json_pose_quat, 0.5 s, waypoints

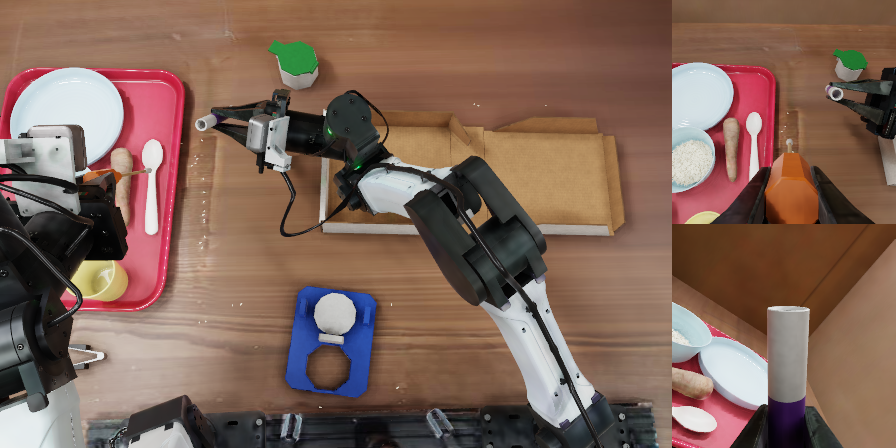R 424 199 165, 17 98 11, 76 -20 61, 15. L 268 289 330, 78 -6 -62, -3 -100 6, 18. Camera 45 44 905, 29 0 -96, -2 -100 -1
{"right": {"position": [0.424, 0.199, 0.165], "rotation": [0.268, -0.342, -0.574, -0.694], "gripper": 0.015}, "left": {"position": [0.268, 0.289, 0.330], "rotation": [0.035, 0.900, -0.001, 0.435], "gripper": 0.018}}

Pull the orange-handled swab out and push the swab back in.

{"right": {"position": [0.424, 0.199, 0.164], "rotation": [0.269, -0.343, -0.575, -0.693], "gripper": 0.000}, "left": {"position": [0.236, 0.375, 0.266], "rotation": [-0.043, 0.940, 0.229, 0.248], "gripper": 0.000}}
